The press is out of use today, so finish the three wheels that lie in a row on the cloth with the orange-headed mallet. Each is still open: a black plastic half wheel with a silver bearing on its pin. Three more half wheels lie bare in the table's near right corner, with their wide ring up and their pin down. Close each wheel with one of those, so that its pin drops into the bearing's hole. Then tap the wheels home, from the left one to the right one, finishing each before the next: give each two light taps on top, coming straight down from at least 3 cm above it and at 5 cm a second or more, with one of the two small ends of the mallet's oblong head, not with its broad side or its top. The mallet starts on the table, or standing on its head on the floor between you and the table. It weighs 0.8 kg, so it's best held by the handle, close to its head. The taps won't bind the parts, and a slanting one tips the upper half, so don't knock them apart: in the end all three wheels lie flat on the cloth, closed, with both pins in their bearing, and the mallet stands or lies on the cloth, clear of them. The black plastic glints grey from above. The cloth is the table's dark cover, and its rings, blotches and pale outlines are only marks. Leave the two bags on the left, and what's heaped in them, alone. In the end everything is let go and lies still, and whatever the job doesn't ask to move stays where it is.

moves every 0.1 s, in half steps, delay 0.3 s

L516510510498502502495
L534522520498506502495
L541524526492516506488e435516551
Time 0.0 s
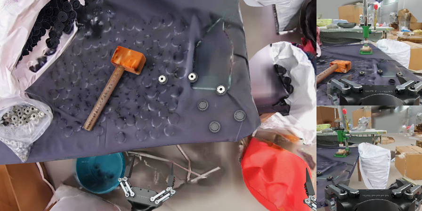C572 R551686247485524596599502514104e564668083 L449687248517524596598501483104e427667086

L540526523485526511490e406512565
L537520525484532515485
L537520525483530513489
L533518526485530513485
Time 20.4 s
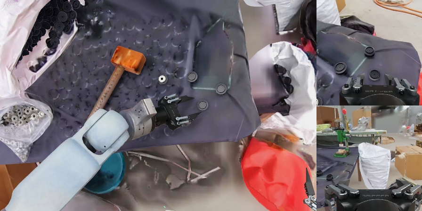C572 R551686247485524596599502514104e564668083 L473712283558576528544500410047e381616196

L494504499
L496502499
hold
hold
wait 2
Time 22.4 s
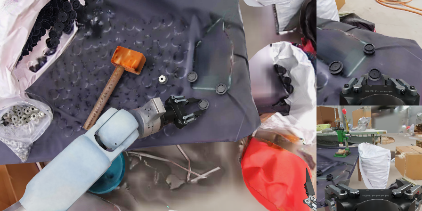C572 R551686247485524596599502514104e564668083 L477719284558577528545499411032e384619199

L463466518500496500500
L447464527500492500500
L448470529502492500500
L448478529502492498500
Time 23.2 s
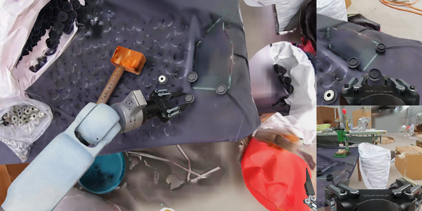C572 R551686247485524596599502514104e564668083 L465712289556577530549499413032e381616196

L435498533500488500500
L458498521500492500500
L468502515
L470504516502496498500
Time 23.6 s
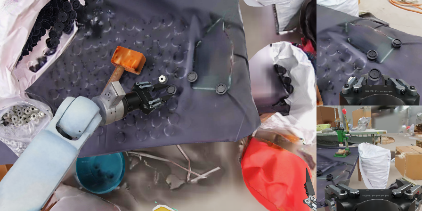C572 R551686247485524596599502514104e564668083 L452711295554577534554499416032e379616194

L468508515
L475508511500496500500
L477504509
L484504509500496500500
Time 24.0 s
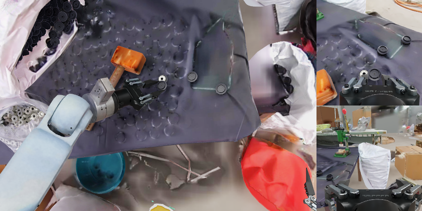C572 R551686247485524596599502514104e564668083 L446711298553577536557499418032e379616193

L488504508
L488504508
L488502508
L490502506500498500500
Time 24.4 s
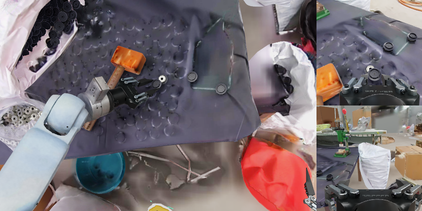C572 R551686247485524596599502514104e564668083 L441713300552577537559500419032e379617193

L495502503
hold
hold
hold
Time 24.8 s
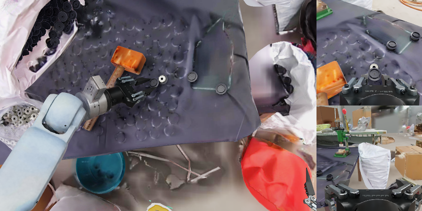C572 R551686247485524596599502514104e564668083 L439713301552577538559500419032e379617194

L507500506
L512502509
L518502512
L515502514
L514500511
L512502511
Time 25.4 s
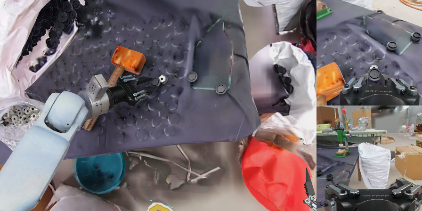C572 R551686247485524596599502514104e564668083 L441714302552577538559500419032e380617195

L510504510
L508502508
L505502505
L505504505
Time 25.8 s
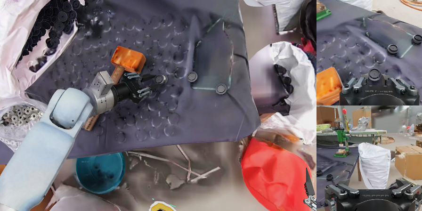C572 R551686247485524596599502514104e564668083 L444714304552577538559500419032e382618197

L503504503
L502502502
hold
hold
